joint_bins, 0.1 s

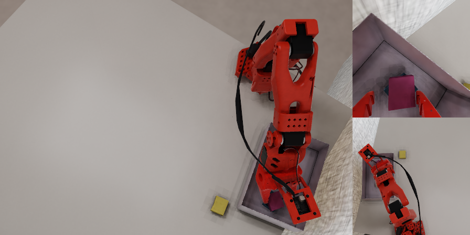R joints -44 7 34 23 104, 176 172 35, 39 29 -88, 79 -59 15, 40. Camera 358 96 766, -23 -20 -95, -66 75 0

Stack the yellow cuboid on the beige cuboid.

129 115 126 143 125 89
